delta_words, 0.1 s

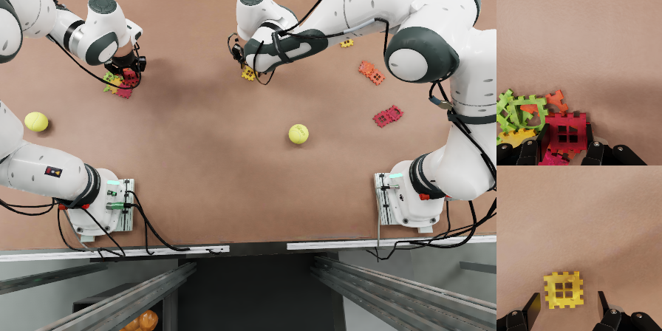R 11 1021 592, 1 100 -3, 87 -2 -49, 69. L -438 1034 580, -16 99 -3, 97 16 21, 44. Camera 1052, 0 97 22, 100 0 0

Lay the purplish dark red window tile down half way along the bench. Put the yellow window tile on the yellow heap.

R left 3 down 14 away 5 tipaway 1 ccw 1 tipleft 1 open 1 L right 0 close 40
